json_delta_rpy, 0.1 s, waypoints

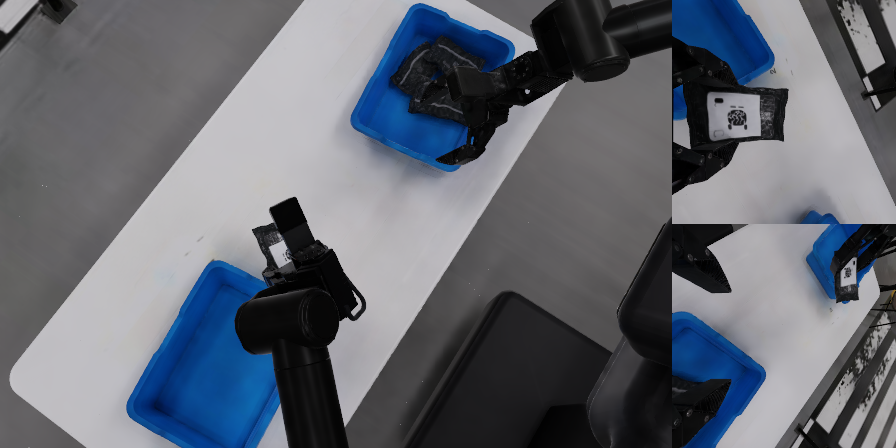R 439 -223 193, 46 39 -80, 72 -69 9, 104. L 511 98 159, 42 -15 -89, -47 -88 -8, 64. Camera 294 275 1298, 16 -23 -96, -83 -56 0

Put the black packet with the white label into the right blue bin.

{"right": {"position": {"x": -2.5, "y": 17.6, "z": 9.8}, "rotation": {"roll": 0.4, "pitch": -2.7, "yaw": 5.0}}, "left": {"position": {"x": -9.5, "y": -49.9, "z": 10.7}, "rotation": {"roll": 1.9, "pitch": -1.6, "yaw": -17.0}, "grip": 0.23}}
